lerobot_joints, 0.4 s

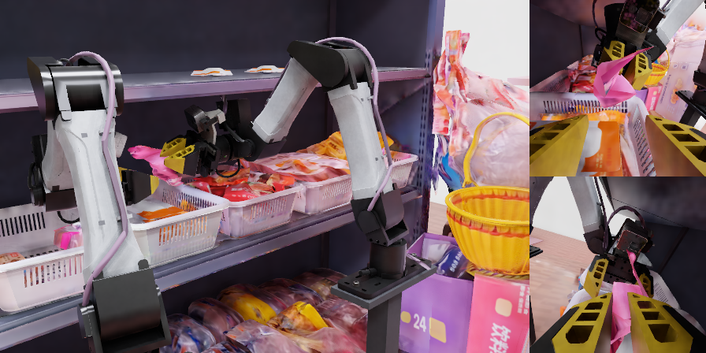R joints 7 108 55 46 -82 -28, 371 -40 198, 2 100 -2, 94 -1 34, 14. L joints -12 118 61 43 82 9, 381 5 162, -7 -100 -3, -99 7 8, 59. Camera -482 489 412, 71 -66 -25, -68 -73 0
{"right_j1.pos": 7.0, "right_j2.pos": 108.4, "right_j3.pos": 54.8, "right_j4.pos": 45.5, "right_j5.pos": -81.8, "right_j6.pos": -27.8, "right_grip.pos": 15, "left_j1.pos": -11.7, "left_j2.pos": 117.9, "left_j3.pos": 61.4, "left_j4.pos": 43.1, "left_j5.pos": 82.2, "left_j6.pos": 9.1, "left_grip.pos": 63}

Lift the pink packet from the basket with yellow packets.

{"right_j1.pos": 7.0, "right_j2.pos": 108.4, "right_j3.pos": 54.8, "right_j4.pos": 45.7, "right_j5.pos": -81.8, "right_j6.pos": -27.7, "right_grip.pos": 14, "left_j1.pos": -16.6, "left_j2.pos": 119.4, "left_j3.pos": 62.0, "left_j4.pos": 49.3, "left_j5.pos": 76.6, "left_j6.pos": 3.2, "left_grip.pos": 62}
